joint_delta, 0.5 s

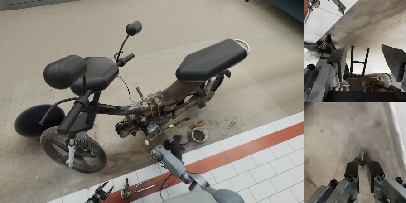R joints -44 90 -1 52 117 37 55, 432 -76 18, 10 -3 -99, -96 26 -10, 12. L joints 36 -3 64 -97 129 25 -9, 294 337 240, 51 -55 -67, 73 68 -1, 49. Camera 112 74 1493, 53 -14 -83, -26 -96 0

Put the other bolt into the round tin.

R488492497526496507511488 L500500500500500500500501
